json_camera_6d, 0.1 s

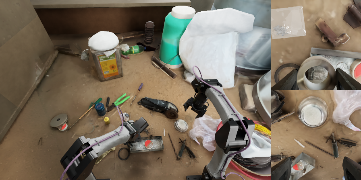R 345 145 810, -7 70 71, 72 53 -45, 65. L -25 303 824, -3 43 90, 98 -17 12, 46. Camera 916, -1 -64 -77
{"right": {"position": [0.345, 0.145, 0.810], "rotation": [0.688, -0.477, 0.547, 0.722, 0.527, -0.447], "gripper": 0.065}, "left": {"position": [-0.025, 0.303, 0.824], "rotation": [-0.205, -0.887, 0.414, 0.978, -0.172, 0.117], "gripper": 0.046}}

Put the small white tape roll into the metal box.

{"right": {"position": [0.345, 0.145, 0.810], "rotation": [0.688, -0.477, 0.547, 0.722, 0.527, -0.448], "gripper": 0.065}, "left": {"position": [0.013, 0.298, 0.815], "rotation": [-0.185, -0.900, 0.394, 0.982, -0.160, 0.096], "gripper": 0.040}}
